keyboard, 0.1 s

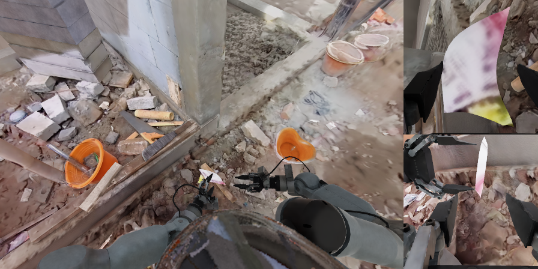R 163 883 290, -94 32 14, 28 43 86, 50. L 52 905 301, 44 39 81, 10 87 -47, 77. Camera 1235, 0 85 53, 100 0 0

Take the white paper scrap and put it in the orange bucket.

R> d1 w1 L> x41
